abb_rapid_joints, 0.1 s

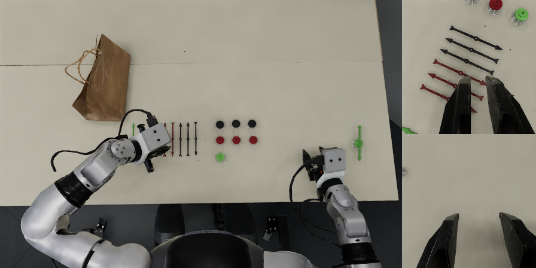R joints 26 -62 -15 -21 64 24 4, 242 -287 47, 79 12 -60, 13 -99 -1, 37. L joints -58 76 -51 -23 -62 46 -28, 264 94 81, 23 -57 -79, -91 -41 3, 12. Camera 149 7 860, 18 0 -98, -2 -100 0
T_ROB_R: MoveAbsJ [26.0,-62.3,-15.0,-20.9,63.9,24.0,4.3], vmax, fine, tool0;
T_ROB_R: g_MoveTo 37.3;
T_ROB_L: MoveAbsJ [-58.5,76.3,-51.3,-23.1,-62.4,46.2,-27.6], vmax, fine, tool0;
T_ROB_L: g_MoveTo 12.4;

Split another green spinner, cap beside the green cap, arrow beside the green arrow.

T_ROB_R: MoveAbsJ [20.5,-64.9,-18.1,1.7,63.5,21.6,16.5], vmax, fine, tool0;
T_ROB_R: g_MoveTo 38.4;
T_ROB_L: MoveAbsJ [-66.9,68.7,-57.6,-14.5,-46.9,41.1,-47.3], vmax, fine, tool0;
T_ROB_L: g_MoveTo 11.8;
